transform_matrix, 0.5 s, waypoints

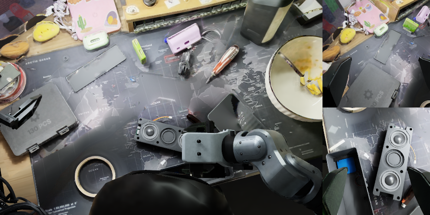R 159 -31 98, -8 65 -76, 99 11 -1, 68. L 222 285 191, 76 -31 -57, -33 -94 7, 82. Camera 120 16 727, 19 2 -98, 13 -99 0
right matrix: -0.076 0.994 -0.075 0.159 0.755 0.107 0.647 -0.031 0.651 -0.008 -0.759 0.098; gripper: 0.068
left matrix: 0.561 -0.327 0.761 0.222 -0.130 -0.942 -0.309 0.285 0.818 0.075 -0.571 0.191; gripper: 0.082

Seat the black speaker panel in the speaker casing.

right matrix: 0.067 0.997 0.040 0.183 0.763 -0.077 0.642 -0.015 0.643 -0.013 -0.766 0.098; gripper: 0.069
left matrix: 0.561 -0.326 0.761 0.222 -0.130 -0.942 -0.308 0.285 0.818 0.074 -0.571 0.191
